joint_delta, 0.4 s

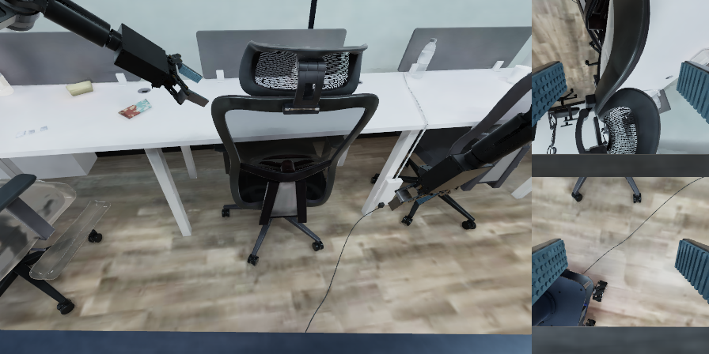R joints 8 15 -100 97 82 8, 510 -386 87, 22 16 -96, 30 -95 -9, 84. L joints -18 55 -53 54 -68 60, 706 166 308, 40 -64 -66, 91 31 26, 84. Torso joints 54. Base. Camera 110 1 579, 71 -1 -70, 0 -100 2

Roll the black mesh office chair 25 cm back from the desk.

R514561627583484709500 B500500500
